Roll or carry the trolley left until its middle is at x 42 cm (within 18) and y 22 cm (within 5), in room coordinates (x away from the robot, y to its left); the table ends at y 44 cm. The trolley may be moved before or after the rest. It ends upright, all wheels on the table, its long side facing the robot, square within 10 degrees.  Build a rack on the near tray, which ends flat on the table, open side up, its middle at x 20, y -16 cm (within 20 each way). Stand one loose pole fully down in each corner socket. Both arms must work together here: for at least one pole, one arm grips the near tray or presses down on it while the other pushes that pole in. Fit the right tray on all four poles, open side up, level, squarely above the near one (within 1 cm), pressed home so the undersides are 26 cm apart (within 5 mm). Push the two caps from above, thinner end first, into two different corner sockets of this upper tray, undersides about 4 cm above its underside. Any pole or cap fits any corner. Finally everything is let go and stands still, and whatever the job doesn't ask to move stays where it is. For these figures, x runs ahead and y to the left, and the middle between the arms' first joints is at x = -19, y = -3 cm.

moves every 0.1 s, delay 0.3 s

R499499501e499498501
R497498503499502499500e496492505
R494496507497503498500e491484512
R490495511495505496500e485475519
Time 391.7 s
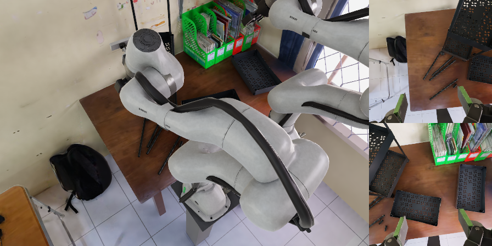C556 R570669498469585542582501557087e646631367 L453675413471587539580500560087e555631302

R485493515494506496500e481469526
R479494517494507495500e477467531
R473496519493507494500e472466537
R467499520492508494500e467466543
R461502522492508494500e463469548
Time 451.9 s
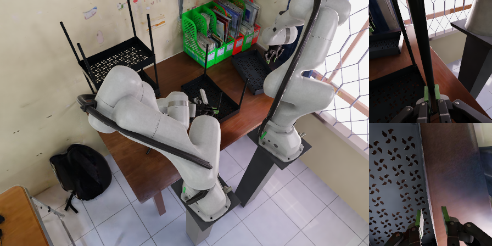C556 R640785568506600502594494532036e630640482 L544767454588541525527500404011e446652376

L500508501
L499507500
L500507500
L500508501e496512500
L500508501e494515497
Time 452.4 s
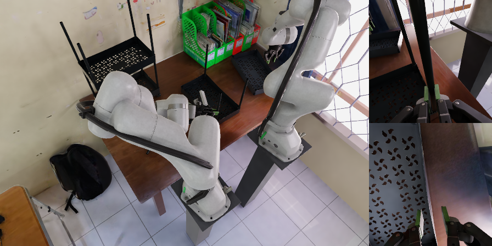C556 R640785568506600502594494532036e630640482 L544770453588541525527500404011e443657375

L499507501
L498508500
L500500500500500500490
hold
hold
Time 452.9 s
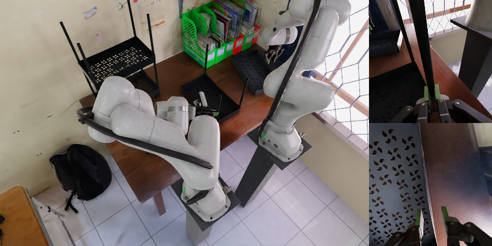C556 R640785568506600502594494532036e630640482 L544772453588540525527500404011e442661374

hold
L500500500500500500518
L500500500500500500518
L500500500500500500518
L500500500500500500510
L493498498499500502500e498497492
L486496496499500504500e500488488
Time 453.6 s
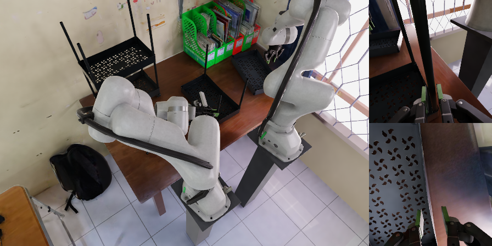C556 R640785568506600502594494532036e630640482 L544772453588540525527500404024e442661374

L475492493498499507500
L470491490497498508500
L468494490495497511500
L469498491494495513500
L470501490493493514500
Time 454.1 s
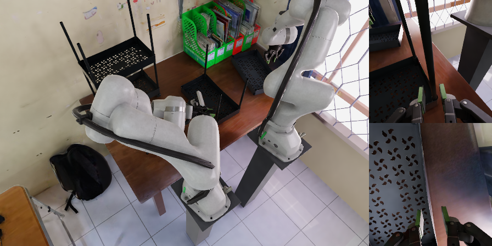C556 R640785568506600502594494532036e630640482 L536770452585547525528500404029e443654370

L470502489493492515500
L469503490493492515500
L469503490493492515500
L470503491493492515500
L469504490492492515500
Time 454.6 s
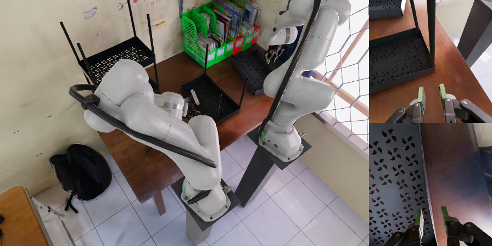C556 R640785568506600502594494532036e630640482 L519770447568569526539497408029e454634367

L470506490491492515500
L470507491491492514500
L471509491490492514500
L470510490490491513500
L470510491489491513500
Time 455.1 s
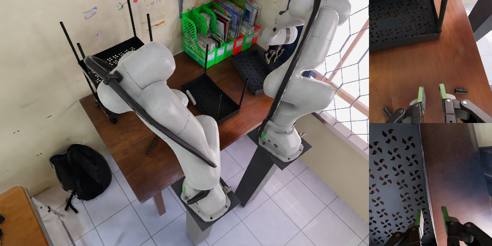C556 R640785568506600502594494532036e630640482 L502772441542588523553497415029e471620371

L470511492489491512500
L471513492488492512500
L472515491488491511500
L470516490487490512500
L469517491487490512500
